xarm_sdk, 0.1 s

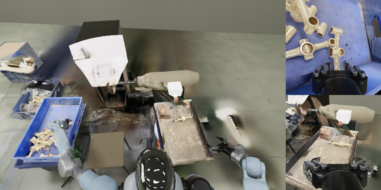R 294 -450 721, 75 31 -58, 37 -93 -1, 104. L 636 694 514, 53 9 -84, 84 -22 50, 40. Camera -71 34 1744, 63 -3 -78, -8 -100 -2
right.set_servo_cartesian([294.2, -449.7, 720.6, -178.6, -54.2, 20.7])
right.set_gripper_position(850)
left.set_servo_cartesian([635.8, 693.7, 514.5, 149.2, -11.2, 82.0])
left.set_gripper_position(332)

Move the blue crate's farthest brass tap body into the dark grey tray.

left.set_servo_cartesian([639.5, 696.3, 507.5, 149.5, -11.4, 82.1])
left.set_gripper_position(331)
